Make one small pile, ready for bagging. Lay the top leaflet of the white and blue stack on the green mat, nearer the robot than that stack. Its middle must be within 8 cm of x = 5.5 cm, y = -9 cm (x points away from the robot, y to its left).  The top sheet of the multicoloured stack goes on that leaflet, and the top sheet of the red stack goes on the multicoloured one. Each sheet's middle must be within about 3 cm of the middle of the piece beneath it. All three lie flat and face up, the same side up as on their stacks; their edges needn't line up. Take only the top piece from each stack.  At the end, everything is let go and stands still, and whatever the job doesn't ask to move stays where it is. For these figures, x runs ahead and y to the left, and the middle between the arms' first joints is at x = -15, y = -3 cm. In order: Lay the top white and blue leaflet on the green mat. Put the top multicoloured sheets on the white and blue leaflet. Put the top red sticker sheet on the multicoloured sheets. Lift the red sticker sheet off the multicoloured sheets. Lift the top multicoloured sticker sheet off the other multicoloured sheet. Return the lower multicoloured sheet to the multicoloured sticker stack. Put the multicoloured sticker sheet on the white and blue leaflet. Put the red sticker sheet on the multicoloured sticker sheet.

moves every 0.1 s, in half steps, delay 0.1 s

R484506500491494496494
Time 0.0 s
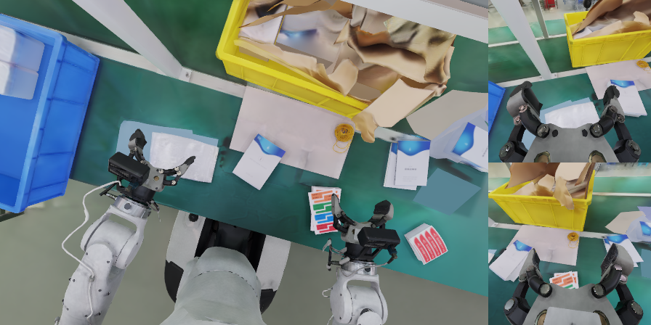C596 R569650218510528596599502489121e558623079 L456644249541529586590501457121e400619121

R467514500484486492494
R453512503479480489488
R447516503474478486491
R444512506476476485488
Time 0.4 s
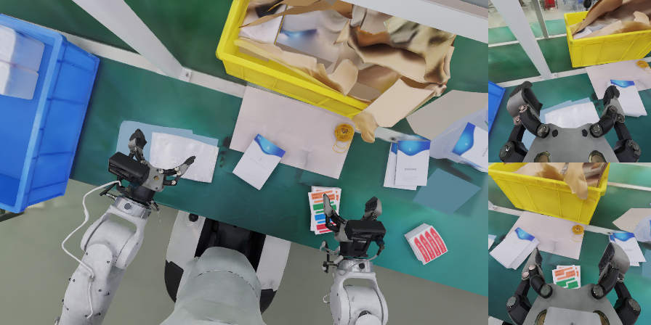C596 R562654217503542591600495500111e563624081 L456644249541529586590501457121e400619121

R444514506476476487492
R446514505476476487487
R446512507476476487491
R446512507476478485487
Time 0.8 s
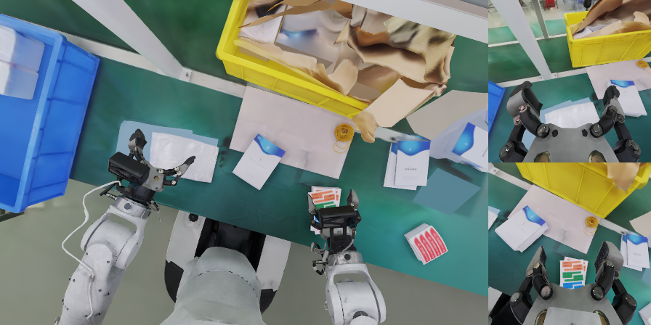C596 R549659217492561578597487521094e570629092 L456644249541529586590501457121e400619121

R444510508476478485491
R444512508476476487488
R447512509476476487492
R445514509476478487487
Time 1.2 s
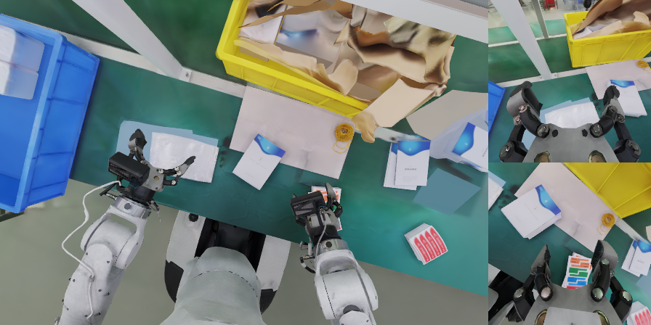C596 R540663217488575565591483537081e572636105 L456644249541529586590501457121e400619121

R445512509476478487491
R444514508476476487487
R445514509476476487491e628444668
R459512508476476485488e673380709
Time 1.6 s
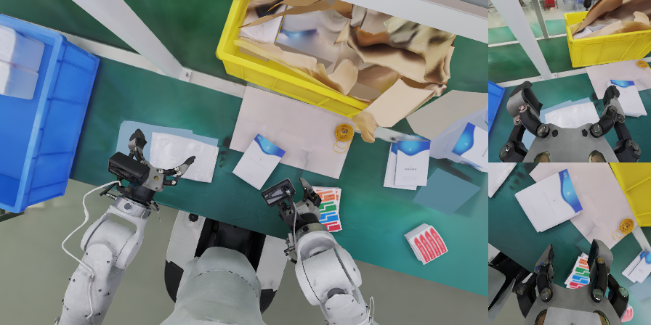C596 R524667217482588544582488557064e577636131 L456644249541529586590501457121e400619121

R490514509475476475492e622368696
R500510510475476473487e561380666
R500504516478476477491
R489502515477476483488
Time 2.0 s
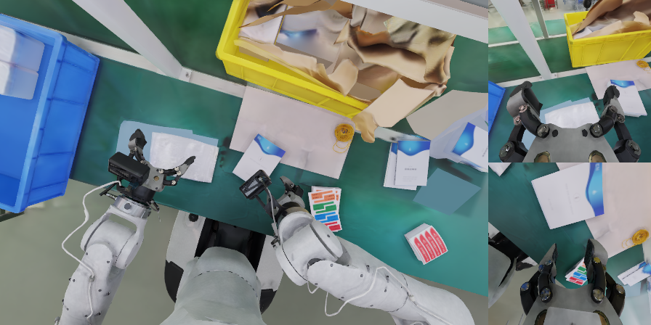C596 R521670216488596525570491570051e594618160 L456644249541529586590501457121e400619121

R482506509476476485492e477428598
R464516511485484487495e458452582
R450522514491490490500
R445526503490492494500
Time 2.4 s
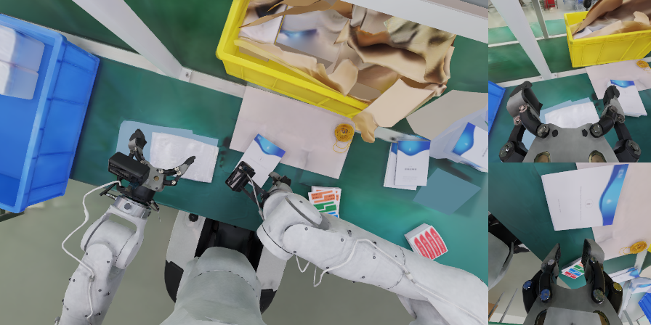C596 R515672217494599509560496580041e589607178 L456644249541529586590501457121e400619121

R459520502493494496500
R467520500495494497500e468476537
R473518498495494497500e472468536
R483514506497496495500
